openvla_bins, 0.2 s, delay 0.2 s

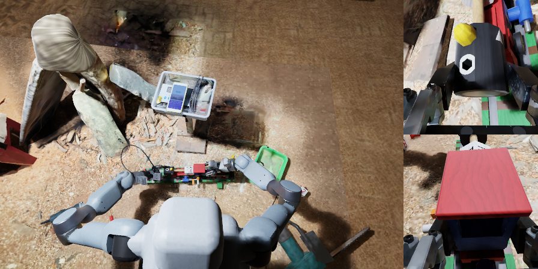R -14 228 1467, -86 22 46, 0 -91 42, 48. L -211 228 1460, 70 -8 71, 1 100 10, 50. Camera 1568, 0 -40 -92

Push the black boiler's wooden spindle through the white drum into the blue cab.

128 128 128 128 128 128 9 132 128 128 128 128 128 21
